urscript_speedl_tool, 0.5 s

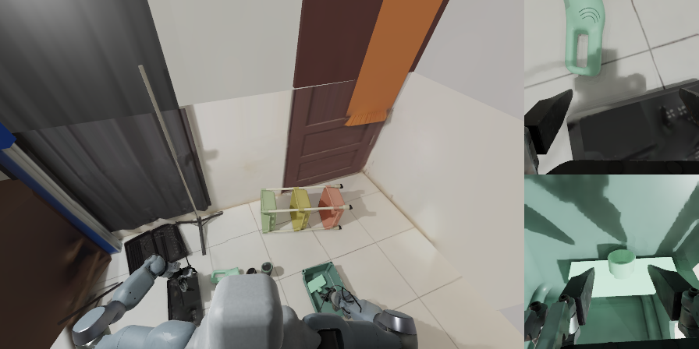R 401 1511 418, -23 85 47, -89 1 -46, 53. L -383 1348 425, 51 86 3, 6 0 -100, 97. Camera 1550, 1 72 70, 100 -1 0

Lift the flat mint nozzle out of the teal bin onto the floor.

speedl(in_tool([0.000, 0.000, 0.026, 0.00, 0.00, 0.00]), a=5) # right
rq_move(123) # right
speedl(in_tool([0.000, 0.000, 0.000, 0.00, 0.00, 0.00]), a=5) # left
rq_move(10) # left
